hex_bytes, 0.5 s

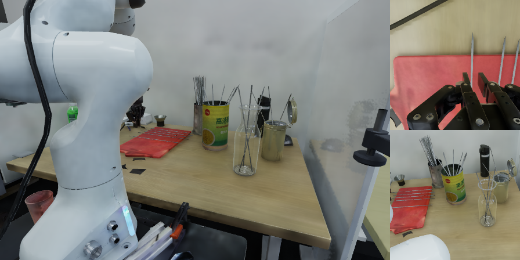R -304 298 1013, -5 100 3, 36 -1 93, 20. Camera 386, 0 31 95, 100 0 0

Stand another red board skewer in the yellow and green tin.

8357FE9308177EF7E7C6A
